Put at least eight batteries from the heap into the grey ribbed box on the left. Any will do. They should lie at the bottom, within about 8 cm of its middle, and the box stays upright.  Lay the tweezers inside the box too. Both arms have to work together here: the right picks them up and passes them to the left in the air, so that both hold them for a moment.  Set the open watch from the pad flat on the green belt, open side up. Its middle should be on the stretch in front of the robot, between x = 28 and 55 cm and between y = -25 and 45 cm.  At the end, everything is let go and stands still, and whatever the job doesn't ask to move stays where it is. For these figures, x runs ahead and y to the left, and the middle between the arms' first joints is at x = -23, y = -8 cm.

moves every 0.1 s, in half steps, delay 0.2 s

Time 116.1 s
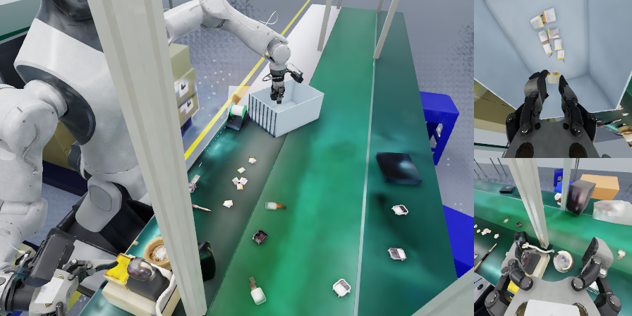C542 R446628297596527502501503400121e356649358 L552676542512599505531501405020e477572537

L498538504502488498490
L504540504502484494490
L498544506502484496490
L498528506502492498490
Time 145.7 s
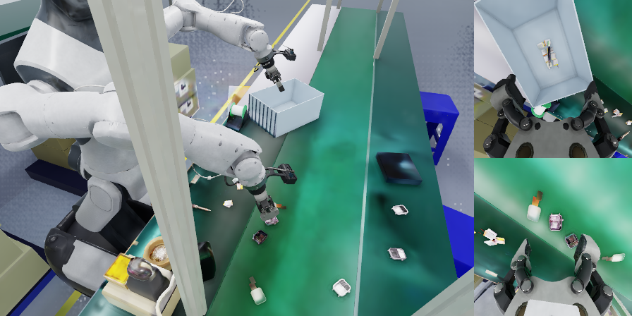C542 R525679388532594510529500404095e448571359 L550650538546588510521500402119e448578556

R488470499500500498511
R494488500
hold
hold
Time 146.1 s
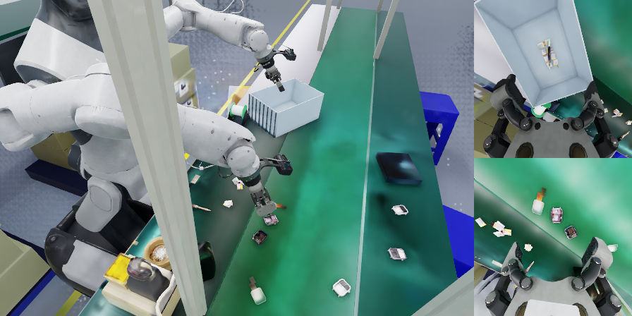C542 R522671387532594510529500404120e445563356 L550650538546588510521500402119e448578556

hold
hold
hold
hold
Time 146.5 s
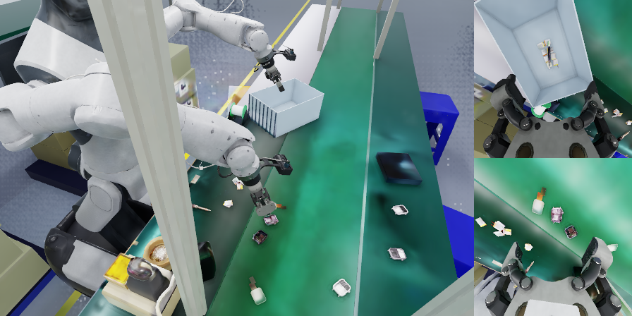C542 R522671387532594510529500404120e445563356 L550650538546588510521500402119e448578556

hold
hold
hold
hold
